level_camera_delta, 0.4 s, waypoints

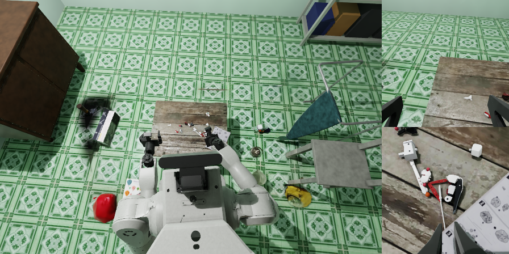R 117 1325 396, -22 84 49, 92 0 40, 13. L -270 1133 375, -4 35 94, 100 0 5, 89. Camera 1391, -1 94 34, 100 1 0

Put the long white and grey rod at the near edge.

R490514501500497500501 L500500500500500500499
